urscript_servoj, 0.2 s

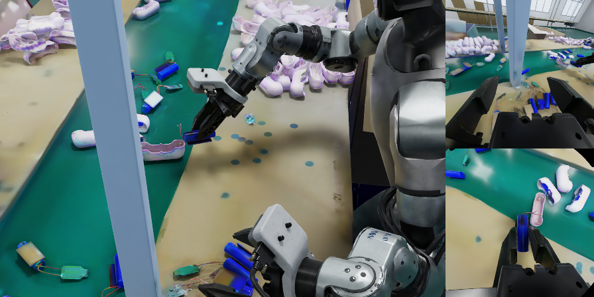R joints -44 -38 14 -11 51 69 0, 340 -106 67, 57 37 -73, 50 -86 -5, 18. L joints -6 23 67 -37 -4 60 -82, 218 289 168, 90 -33 -27, -32 -94 9, 82. Camera 127 783 721, 15 -78 -60, -98 -19 0
servoj([-0.7662, -0.6577, 0.2458, -0.1854, 0.8935, 1.2104, -0.0011]) # right
rq_move(198) # right
servoj([-0.1116, 0.4054, 1.1613, -0.6442, -0.0746, 1.0385, -1.4321]) # left
rq_move(0) # left

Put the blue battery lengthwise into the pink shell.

servoj([-0.8890, -0.5778, 0.2251, -0.0131, 0.8747, 1.2549, -0.0842]) # right
rq_move(241) # right
